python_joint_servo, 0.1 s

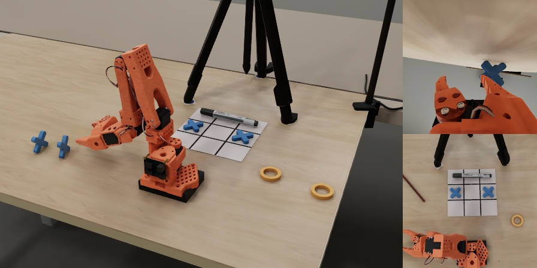R joints -87 21 77 -74 -78, 19 224 35, 4 92 -40, -99 -2 -15, 48. Camera -677 -368 565, 78 36 -51, 42 -91 0
arm.servo_j([-1.524, 0.371, 1.337, -1.286, -1.361])
arm.gripper.move(0.048)

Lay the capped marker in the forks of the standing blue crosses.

arm.servo_j([-1.381, 0.066, 1.347, -0.922, -1.241])
